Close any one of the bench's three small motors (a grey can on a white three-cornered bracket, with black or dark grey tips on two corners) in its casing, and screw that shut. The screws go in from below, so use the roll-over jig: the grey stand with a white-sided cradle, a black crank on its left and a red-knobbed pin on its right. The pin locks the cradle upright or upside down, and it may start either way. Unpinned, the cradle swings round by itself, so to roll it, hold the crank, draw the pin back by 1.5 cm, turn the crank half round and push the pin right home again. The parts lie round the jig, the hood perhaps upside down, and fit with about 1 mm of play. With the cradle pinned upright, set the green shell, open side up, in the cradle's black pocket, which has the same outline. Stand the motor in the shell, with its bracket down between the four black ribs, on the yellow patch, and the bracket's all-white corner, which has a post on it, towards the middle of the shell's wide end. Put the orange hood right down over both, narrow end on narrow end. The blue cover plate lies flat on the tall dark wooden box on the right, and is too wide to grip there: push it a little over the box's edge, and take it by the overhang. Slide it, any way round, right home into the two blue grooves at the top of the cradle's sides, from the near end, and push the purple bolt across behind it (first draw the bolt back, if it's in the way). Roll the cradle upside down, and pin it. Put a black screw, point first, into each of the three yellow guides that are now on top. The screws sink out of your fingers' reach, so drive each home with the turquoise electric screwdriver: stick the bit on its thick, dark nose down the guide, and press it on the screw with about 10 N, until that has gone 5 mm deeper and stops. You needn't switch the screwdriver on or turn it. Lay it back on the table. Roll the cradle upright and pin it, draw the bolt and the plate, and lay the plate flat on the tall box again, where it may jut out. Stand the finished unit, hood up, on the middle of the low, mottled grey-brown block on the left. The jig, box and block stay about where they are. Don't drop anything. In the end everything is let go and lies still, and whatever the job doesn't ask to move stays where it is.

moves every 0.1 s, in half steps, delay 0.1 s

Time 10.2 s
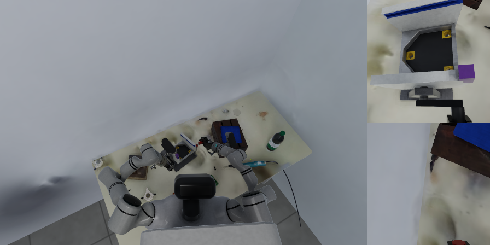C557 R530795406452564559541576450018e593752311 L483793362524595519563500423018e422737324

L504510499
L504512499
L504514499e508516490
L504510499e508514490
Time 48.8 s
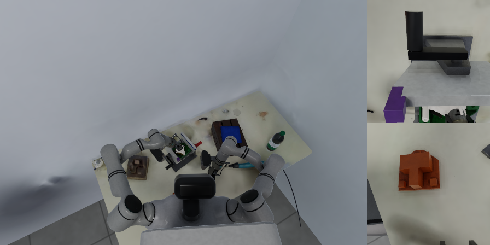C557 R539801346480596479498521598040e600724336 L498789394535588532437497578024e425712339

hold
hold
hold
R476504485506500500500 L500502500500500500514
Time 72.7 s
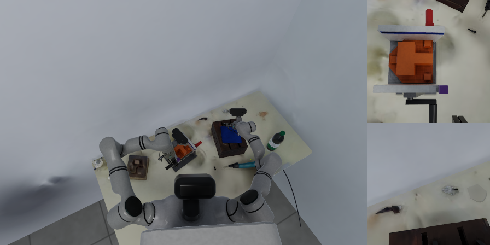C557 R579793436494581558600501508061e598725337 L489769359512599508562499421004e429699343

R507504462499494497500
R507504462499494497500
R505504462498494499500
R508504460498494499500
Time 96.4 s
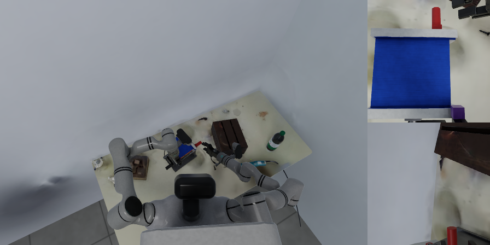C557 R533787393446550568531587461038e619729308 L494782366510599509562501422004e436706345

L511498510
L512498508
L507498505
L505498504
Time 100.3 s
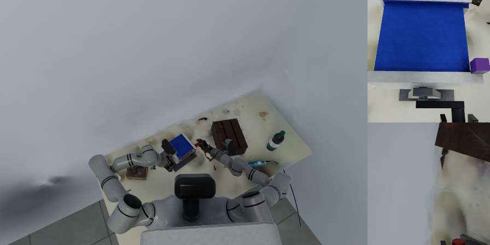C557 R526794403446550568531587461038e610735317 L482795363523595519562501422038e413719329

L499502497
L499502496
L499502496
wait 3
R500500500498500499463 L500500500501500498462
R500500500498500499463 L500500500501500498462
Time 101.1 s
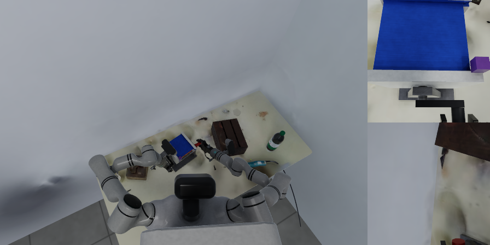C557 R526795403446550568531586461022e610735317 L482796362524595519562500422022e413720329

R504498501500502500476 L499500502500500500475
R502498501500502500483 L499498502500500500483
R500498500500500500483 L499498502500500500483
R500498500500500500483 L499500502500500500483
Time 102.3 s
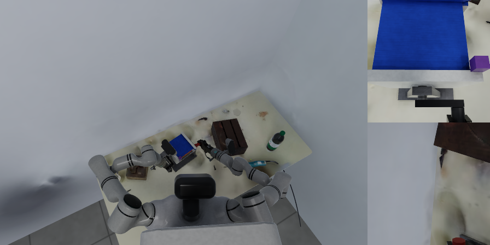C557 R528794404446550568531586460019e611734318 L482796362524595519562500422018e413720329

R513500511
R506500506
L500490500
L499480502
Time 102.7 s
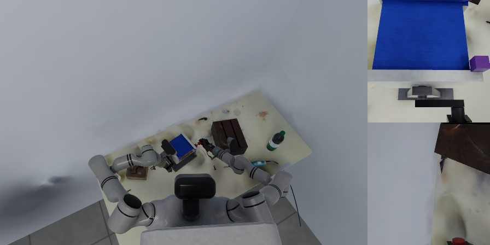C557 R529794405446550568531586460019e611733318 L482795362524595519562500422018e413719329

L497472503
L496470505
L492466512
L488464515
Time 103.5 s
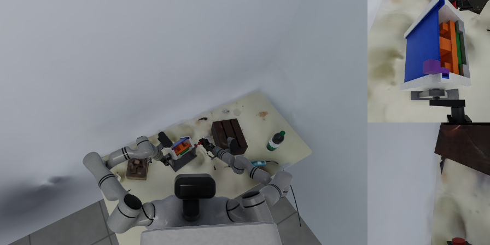C557 R529794405446550568531586460019e611733318 L476783369524595519562500421018e411711330

L466498543
L469508540
L473518533
L477526530
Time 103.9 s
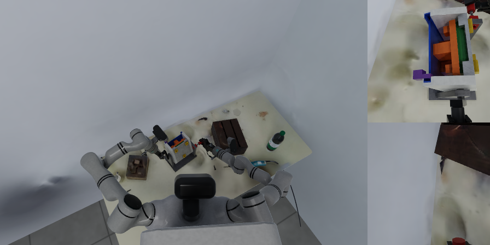C557 R529794405446550568531586460019e611733318 L469785379523595519562500421018e410711330

L486518516
L492520512
L490524511
L492522510
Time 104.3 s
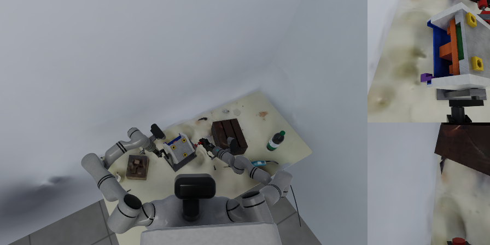C557 R529794405446550568531586460019e611733318 L466789382524595519562500421018e410713329

L496518505
L497518503
L497518503
L499514502
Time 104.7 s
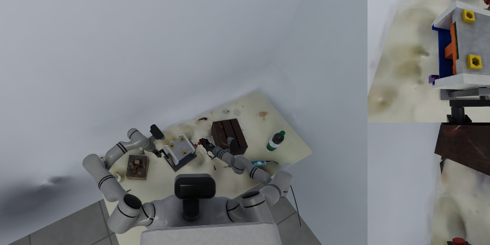C557 R529794405447550568531586460019e611733318 L466792383523595519562500421018e410714329

L500512500
L500514500
L500516500
L501512498
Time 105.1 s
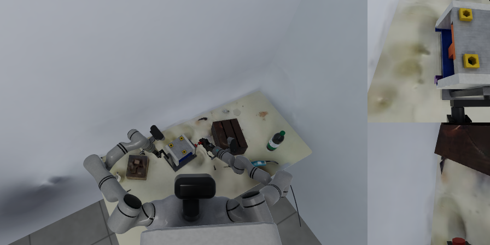C557 R529794405447550568531586460019e611733318 L465795383523595519562500421018e411716329

L501506498
hold
hold
hold
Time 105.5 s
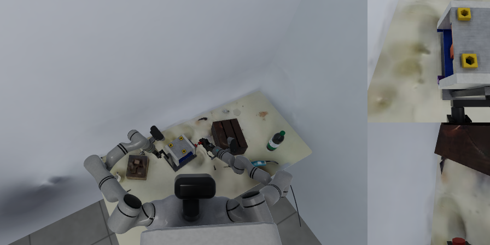C557 R529794405447550568531586460019e611733318 L465795383523595519562500422018e411716329

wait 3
R493500495
R489500490
R488500492
R485500488
R483500488
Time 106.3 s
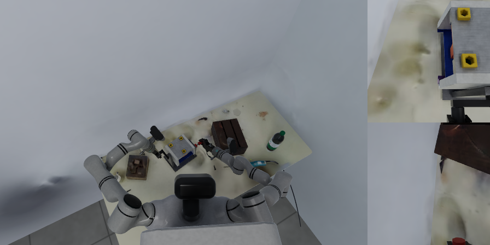C557 R529794405447551568531586460019e611734318 L465795383523595519562500422018e411716329

R483500488
R483500488
R481500487
R483500488
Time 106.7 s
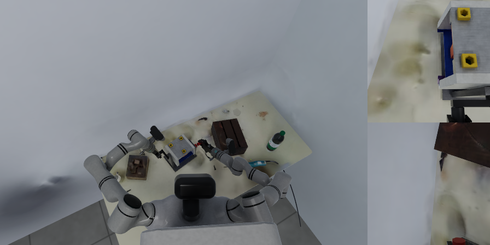C557 R527794403447551568531586460019e610735317 L465795383523595519562500422018e411716329

R488500492
R492500493
R491500495
R491500495
R493500495
R493500495
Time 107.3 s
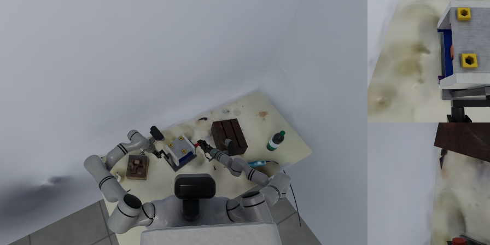C557 R526794403447550568531586460019e610735317 L465795383523595519562500422018e411716329

R495500496
hold
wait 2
R498500499500500500517 L500500500500500500517
R498500499500500500517 L500500500500500500517
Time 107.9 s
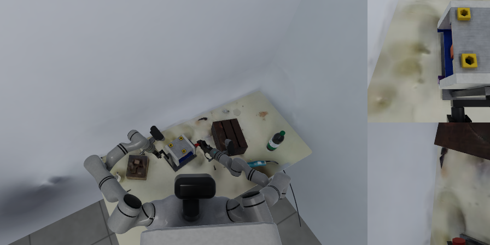C557 R525794402447550568531586460020e610735317 L465795383523595519562500422019e411716329

R500500500500500500514 L500500500500500500514
R508504503
R508504503
R506502502
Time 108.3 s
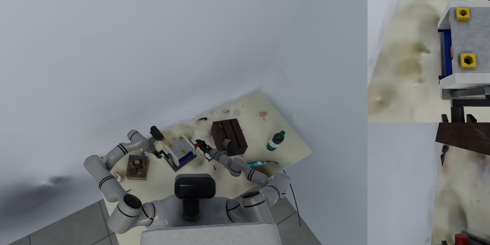C557 R525794402446550568531587461034e610735316 L465795383523595519562500422034e411716329

R504502501
R528478470 L502456501
R549454439 L503412499
R542470460 L512410489
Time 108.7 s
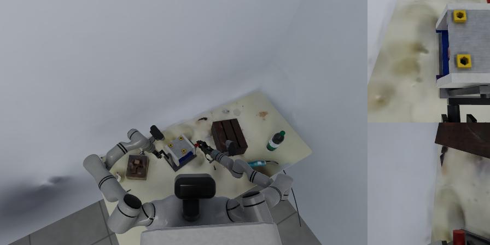C557 R529789396446550568531587461034e613734314 L466787382524595518562499422034e410713329

R520494490 L520436469
L522452463
L513468481
L510474484503500499500
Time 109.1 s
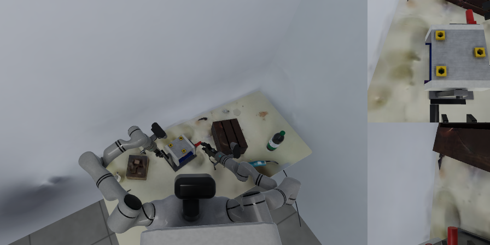C557 R531789394447551568531586460034e617731310 L471777376524595519562500422034e409706330

L511474481
L510474482
L509478486
L508482490
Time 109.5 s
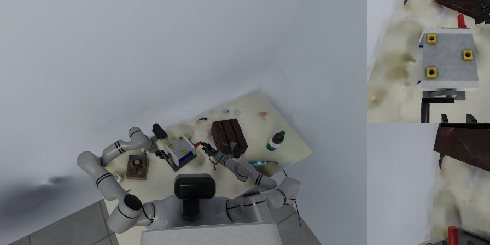C557 R531789394447550568531586460034e617731310 L473773372524595519563499422034e408705330

L505486491
L505488493
L506488494
L506488494
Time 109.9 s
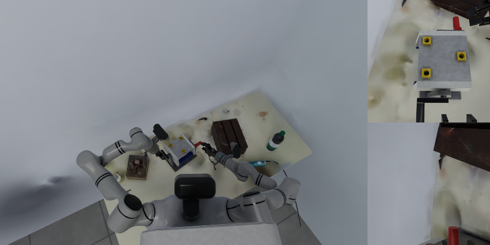C557 R531789394447550568531586460034e617731310 L474771370524595519563499422034e409703330

L504486495
L501490496
L500494500
hold
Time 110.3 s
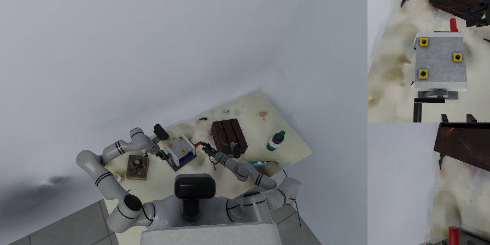C557 R531789394447550568531586460034e617731310 L475770369524595519563499422034e409702331

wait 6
L491512478490496509500
L481524457479492518500
L481530446474490520500
L482530445474490520500
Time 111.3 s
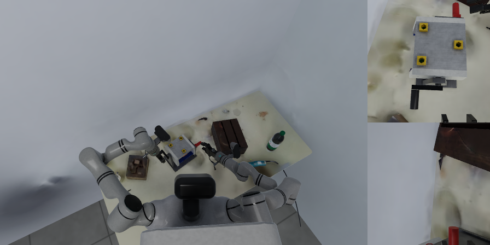C557 R531789394447550568531586460034e617731310 L470774361512599507568497427034e413701334

L479532439476492521496
L478534437476492519500
L488524457483494513500
L486524457485494512493
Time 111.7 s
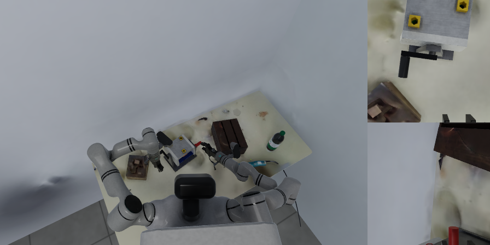C557 R531789394447550568531586460034e617731310 L467779352501600494572495431031e418702337

L481530446482492515494
L481528446483494513500
L482528449483494513500
L477532441479492516500
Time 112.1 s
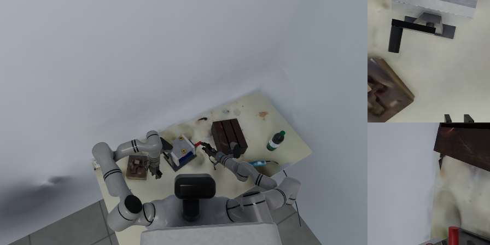C557 R531789394447550568531586460034e617731310 L463784342492598482577495436025e420705338

L481530446481494512500
L483530447483494513500
L478532441479492516500
L481528446483494513500e511538498
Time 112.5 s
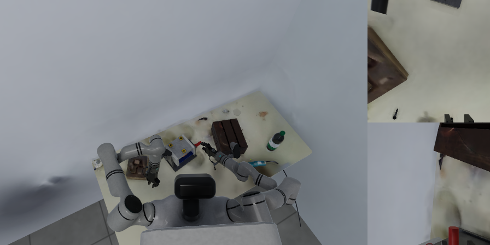C557 R531789394447550568531586460034e617731310 L457791329482593467581495442025e423711339

L481528446482492515500e512540496
L478532443479490518500
L484524456483494513500
L488520462483494511500
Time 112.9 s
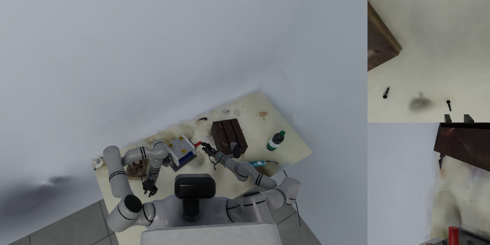C557 R531789394447550568531586460034e617731310 L454795321475586456584497446025e426717338

L488520462483492513500
L488518462483494513500
L494512476489496507500
L496510482492498506500
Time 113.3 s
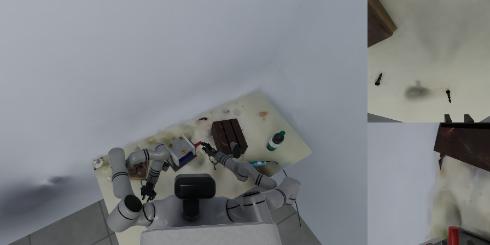C557 R531789394447550568531586460034e617731310 L451799314471579446587498451025e429722338

L494510481491496507500
L495508479491496507500
L495508483492498506500e509500503
L495508485494498504500e509498505
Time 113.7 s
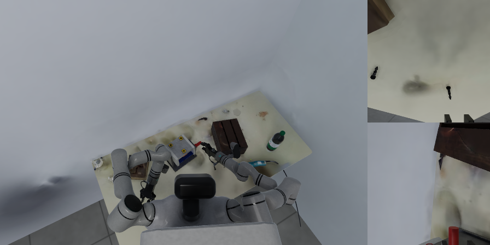C557 R531789394447550568531586460034e617731310 L450800311469574441588499453025e431723338

L498506489497498503500
L498506487494498504500
L498508487494498504500
L499504491
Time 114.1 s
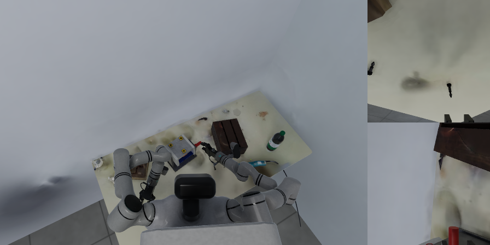C557 R531789394447550568531586460034e617731310 L449801309468572438589500454025e432724338

L499502496
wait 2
L499530497
L499554497
L501556496498498499500
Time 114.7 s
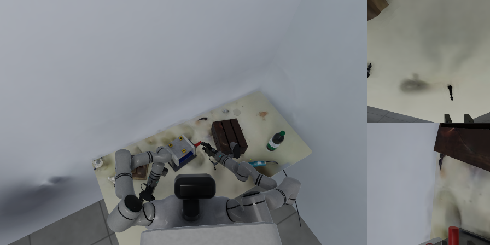C557 R531789394447550568531586460034e617731310 L449807309467571438589500454025e434726338

L503534497
L498526493
L497528490
L495526490
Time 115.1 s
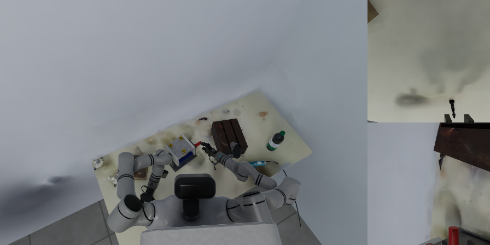C557 R531789394447550568531586460034e617731310 L449813308468571437589500455025e435730336

L497520490
L495516490
L497514490
L496514492
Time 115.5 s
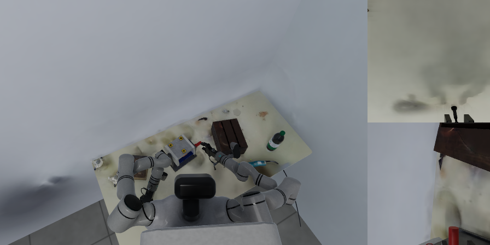C557 R531789394447550568531586460034e617731310 L448816306468571437589500455025e435732335

L496512492
L496512492
L498510493
L499506496500502500476
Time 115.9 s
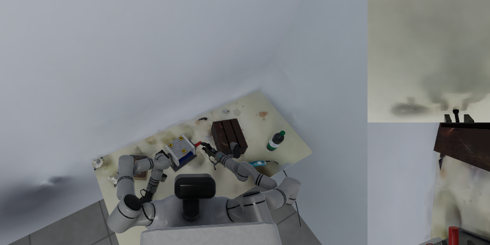C557 R531789394447550568531586460034e617731310 L447818304468571437589500455019e435733334

L501504498500502500476
L500502500500500500487
hold
hold
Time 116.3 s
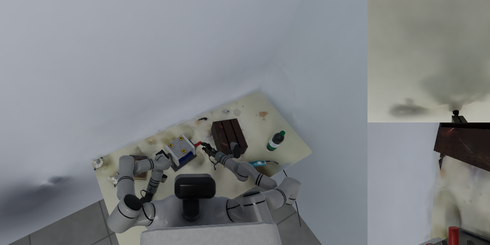C557 R531789394447550568531586460034e616732310 L447818304468570437589500454004e433732334

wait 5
R505504498492512506500 L504478506507504492497
R511508493483526511500 L511452512512508483497
R510510489478532513500 L510464519517512476497
R508512488478530513500 L509490522519514475497
R508510490479530512500 L515502524521514471497
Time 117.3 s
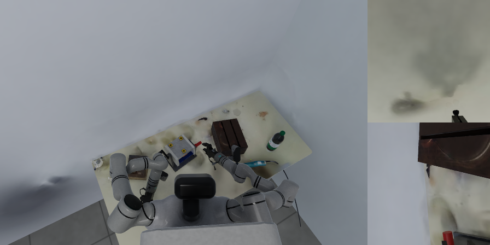C557 R535790393458557571512581443034e614736308 L451813308477583450583490445004e424726333

R510512489479532512500 L517502523521514471497
R508510488480532514500 L517500525521514471497
R509512486480530514500 L518500526521514471497
R512514485478530513494 L518500528521512471497
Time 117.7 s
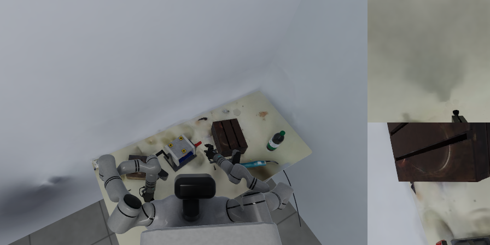C557 R537792391468563571494573432034e609741307 L454813313489592463574483435005e415723329

R512514485478530513494 L520500528521514471497
R510512484479530512492 L522502529521514471497
R510512484481530512495 L523502530521512471497e456498450
R510512484480530514495 L523500530521512471497
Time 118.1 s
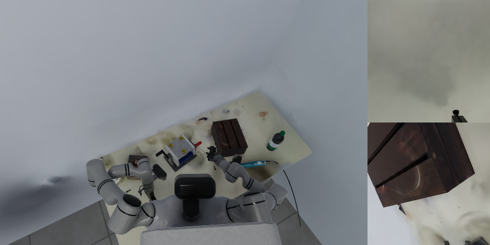C557 R542795388479572567468559426025e603746308 L460813320509598480561479423005e405721320

R512514485478530513500 L522500529521512471497
R512514485479530512500 L522500529521512471497
R510514484479530512500 L522500529521512471497
R510514484478530513500 L524500528521512471497
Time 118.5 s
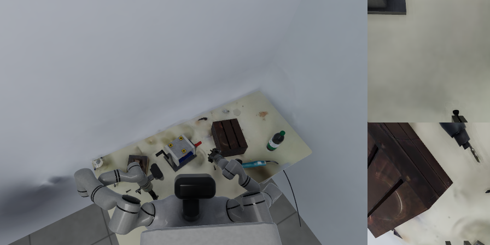C557 R545798386487579560449547427023e598749310 L465813325526596492548479415005e398720310

R512514485480530514500 L522500527518512473497
R512516483479530512500 L520500526518512473497
R512516483479530512500 L522498527519510471497
R507512486481530512500 L522500523517510470497
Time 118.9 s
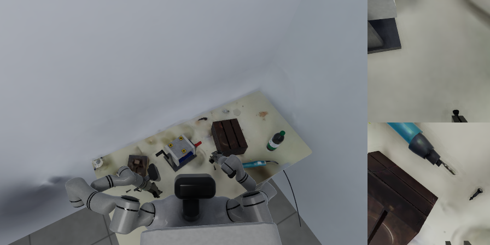C557 R548800383492586551430531436023e593751312 L470813331545589502533485407005e395720300

R509512486479530512500 L520500522517510470497
R507512487478528513500 L520498520517508470497
R507512487478530513500 L523496519516508467497
R507512487479530512500 L526498518516510467497
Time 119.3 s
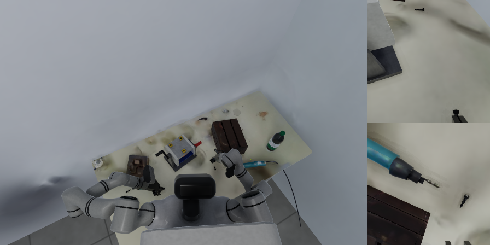C557 R551802381494592539414515450023e589751316 L473814336563577509520494402005e395725292

R504510489481528512500 L527498514513510469497
R501506492488516509500 L521496505505504479497
R498504493492510504500 L515502501500500489497
R500504494492510504500 L508508501
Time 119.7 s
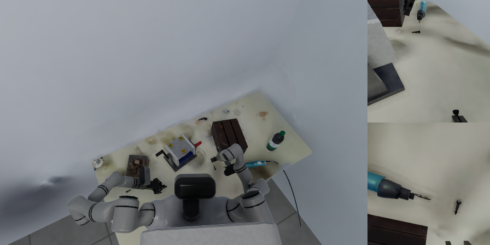C557 R553804379494595531408506462023e587751318 L476814338574567510515499401005e398732288

R499504496492508504500e509490512 L508510501502500494497
R499504496492508504500e511490510 L510508501502502494497e515522493
R504502499494508504500 L508510501499500496497
R503502497494510504500 L508510501502502494497
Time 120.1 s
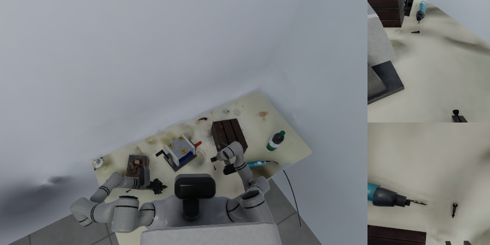C557 R553804379493596526405501469023e587750320 L476817339575565511514500401005e401736287

R503504497495508502500 L506508500
L508500501
R497502497 L506496500
R497500497 L504494499
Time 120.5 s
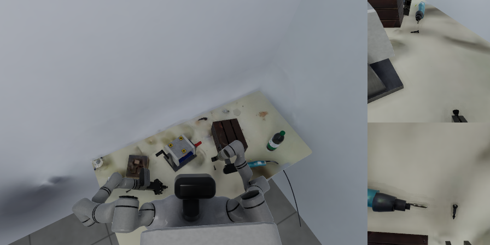C557 R553804379493597525404500472023e587749321 L476819339576564510514500401005e402738287

R497500497 L504494499
L504496501
hold
hold
